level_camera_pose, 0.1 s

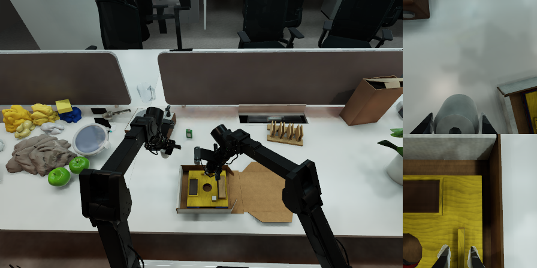R 11 754 459, -49 87 -1, 1 2 100, 16. L -163 682 512, 9 94 33, 96 1 -27, 36. Camera 819, -1 75 66, 100 2 0
R503689365451587499501502600016 L459671378509594533596501473036

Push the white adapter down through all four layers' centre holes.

R508684364454589498507506600017 L464671371509594533596501472000
